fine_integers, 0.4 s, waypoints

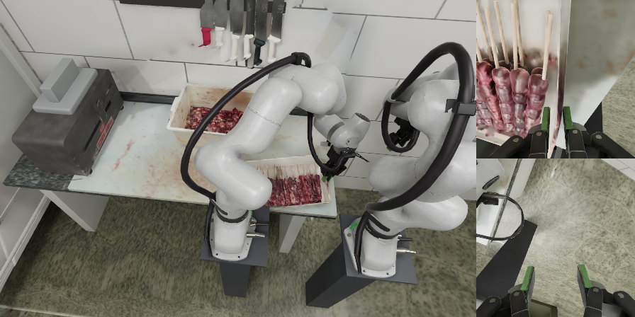R 337 -368 287, -1 0 -100, 49 -87 0, 56. L 299 -146 52, -29 21 -93, 28 -92 -29, 19. Camera -441 196 1189, 58 6 -81, 11 -99 1
33656,-36821,28683,30399,7900,-212,5607,29877,-14635,5237,-28213,-4647,3784,1946

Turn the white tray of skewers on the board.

33647,-36813,28676,30401,7906,-214,5644,29886,-14700,4860,-28964,-3923,2960,1919
